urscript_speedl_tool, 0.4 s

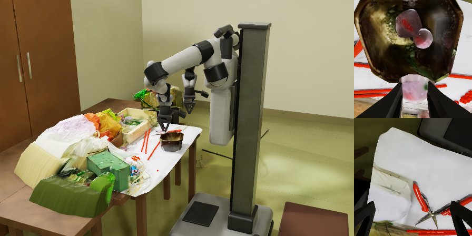R 70 694 2048, 0 100 0, -1 0 -100, 89. L -63 723 1807, -2 100 1, -9 1 -100, 27. Camera 831, 0 34 94, 100 0 0

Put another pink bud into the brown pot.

speedl(in_tool([0.000, 0.000, 0.000, 0.00, 0.00, 0.00]), a=5) # right
rq_move(0) # right
speedl(in_tool([0.017, -0.010, 0.019, 0.01, 0.00, 0.02]), a=5) # left
rq_move(233) # left
